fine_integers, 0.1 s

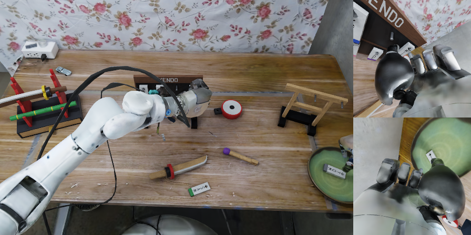R 403 -570 93, -3 -8 -100, -93 37 0, 38, tips 29 -135 247, 29 -183 246, 29 -143 144, 51 -138 138, 63 -148 117. L 610 -85 194, 93 0 -36, 0 -100 -1, 39, tips -45 146 230, -45 196 230, -14 157 133, 6 160 130, 24 168 117. Camera 32 -28 877, 57 0 -82, -1 -100 0
40297,-56955,9300,17197,-25396,752,3802,2894,-13473,24701,2898,-18280,24590,2863,-14279,14441,5081,-13846,13769,6331,-14823,11698,61016,-8453,19406,-25831,133,-17773,3879,-4528,14610,23026,-4469,19615,23041,-1415,15749,13306,553,15994,13032,2352,16825,11683

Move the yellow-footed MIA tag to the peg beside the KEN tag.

40291,-56959,9288,17201,-25393,743,4054,2925,-13553,24673,2919,-18204,24568,2863,-14279,14441,5081,-13846,13768,6330,-14825,11697,60942,-8528,19416,-25861,166,-17785,3567,-4533,14600,23029,-4479,19644,23045,-1415,15749,13306,553,15994,13032,2352,16825,11683
